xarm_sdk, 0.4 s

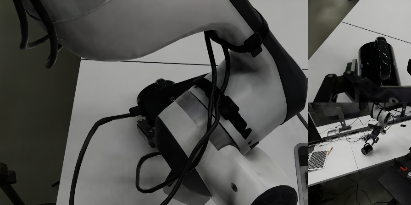R 516 88 105, -8 82 -57, 100 9 0, 80. Camera 368 -336 806, 15 52 -84, 96 -27 0
arm.set_servo_cartesian([515.7, 87.9, 104.5, -179.7, -55.4, 94.9])
arm.set_gripper_position(784)

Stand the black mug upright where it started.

arm.set_servo_cartesian([518.3, 105.7, 106.4, -179.8, -55.0, 94.8])
arm.set_gripper_position(190)
